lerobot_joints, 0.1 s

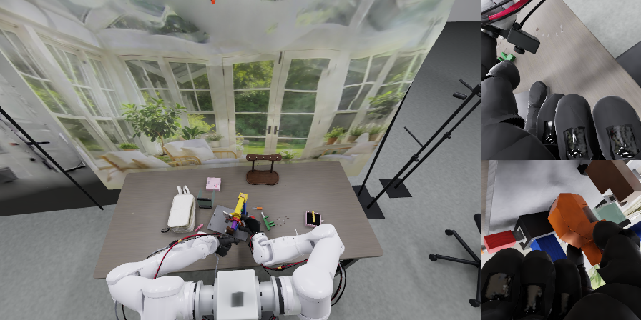R joints -33 -55 -31 -99 33 21 -70, 421 -21 92, 31 83 -47, -94 34 -1, 27, tips -18 -132 206, -7 -161 199, -10 -118 108, 4 -116 106, 15 -113 97. L joints -117 38 158 -122 -88 41 42, 299 -3 128, 17 -98 -12, 14 14 -98, 24, tips -14 142 197, -3 160 185, -8 128 111, 4 125 96, 20 119 86. Camera -103 -8 1268, 65 -3 -76, -5 -100 -1
{"right_j1.pos": -32.9, "right_j2.pos": -54.8, "right_j3.pos": -30.8, "right_j4.pos": -99.1, "right_j5.pos": 33.0, "right_j6.pos": 21.0, "right_j7.pos": -69.8, "right_grip.pos": 28, "right_thumb_x.pos": -18.2, "right_thumb_y.pos": -132.4, "right_thumb_z.pos": 205.8, "right_index_x.pos": -6.6, "right_index_y.pos": -161.3, "right_index_z.pos": 199.0, "right_middle_x.pos": -9.8, "right_middle_y.pos": -117.6, "right_middle_z.pos": 108.0, "right_ring_x.pos": 4.2, "right_ring_y.pos": -115.5, "right_ring_z.pos": 106.4, "right_little_x.pos": 15.2, "right_little_y.pos": -112.7, "right_little_z.pos": 96.6, "left_j1.pos": -117.1, "left_j2.pos": 38.4, "left_j3.pos": 158.2, "left_j4.pos": -122.1, "left_j5.pos": -88.4, "left_j6.pos": 40.7, "left_j7.pos": 41.6, "left_grip.pos": 26, "left_thumb_x.pos": -13.5, "left_thumb_y.pos": 141.8, "left_thumb_z.pos": 196.7, "left_index_x.pos": -3.4, "left_index_y.pos": 160.0, "left_index_z.pos": 184.6, "left_middle_x.pos": -7.9, "left_middle_y.pos": 128.4, "left_middle_z.pos": 111.3, "left_ring_x.pos": 4.3, "left_ring_y.pos": 124.9, "left_ring_z.pos": 96.3, "left_little_x.pos": 20.3, "left_little_y.pos": 118.7, "left_little_z.pos": 86.2}

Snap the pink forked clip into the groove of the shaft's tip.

{"right_j1.pos": -32.8, "right_j2.pos": -54.5, "right_j3.pos": -30.9, "right_j4.pos": -99.3, "right_j5.pos": 33.0, "right_j6.pos": 21.1, "right_j7.pos": -69.7, "right_grip.pos": 30, "right_thumb_x.pos": -18.2, "right_thumb_y.pos": -132.4, "right_thumb_z.pos": 205.8, "right_index_x.pos": -6.5, "right_index_y.pos": -161.0, "right_index_z.pos": 198.9, "right_middle_x.pos": -9.7, "right_middle_y.pos": -117.6, "right_middle_z.pos": 108.1, "right_ring_x.pos": 4.2, "right_ring_y.pos": -115.5, "right_ring_z.pos": 106.5, "right_little_x.pos": 15.1, "right_little_y.pos": -112.8, "right_little_z.pos": 96.4, "left_j1.pos": -117.1, "left_j2.pos": 38.4, "left_j3.pos": 158.2, "left_j4.pos": -122.1, "left_j5.pos": -88.4, "left_j6.pos": 40.7, "left_j7.pos": 41.6, "left_grip.pos": 28, "left_thumb_x.pos": -13.5, "left_thumb_y.pos": 141.8, "left_thumb_z.pos": 196.7, "left_index_x.pos": -3.3, "left_index_y.pos": 159.7, "left_index_z.pos": 184.4, "left_middle_x.pos": -8.0, "left_middle_y.pos": 128.5, "left_middle_z.pos": 111.1, "left_ring_x.pos": 4.3, "left_ring_y.pos": 124.9, "left_ring_z.pos": 96.3, "left_little_x.pos": 20.3, "left_little_y.pos": 118.7, "left_little_z.pos": 86.2}
